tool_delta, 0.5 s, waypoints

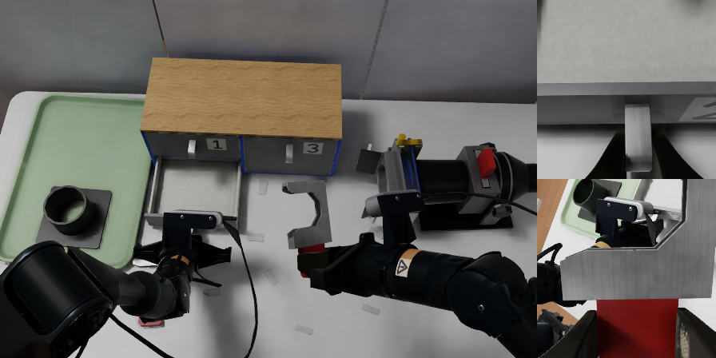R 63 660 214, -69 64 34, 72 60 34, 40. L -143 925 347, 3 70 71, 100 0 -5, 12. Camera 956, 0 90 45, 100 0 0

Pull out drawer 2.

R500500500500500500460 L487499488499499501488
